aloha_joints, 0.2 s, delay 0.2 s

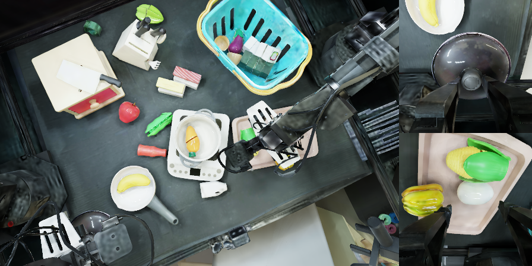R joints 18 7 25 2 65 12, -108 -172 67, 2 -14 -99, 99 12 0, 60. L joints -41 -19 32 0 77 -43, -160 293 167, 0 0 -100, -100 -1 0, 26. Camera -105 26 714, 11 -6 -99, -40 -92 1
[-0.719, -0.329, 0.556, 0.002, 1.345, -0.744, 0.42, 0.320, 0.118, 0.440, 0.033, 1.131, 0.202, 0.98]

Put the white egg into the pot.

[-0.719, -0.329, 0.556, 0.002, 1.345, -0.744, 0.00, 0.316, 0.202, 0.464, 0.034, 1.073, 0.159, 1.00]
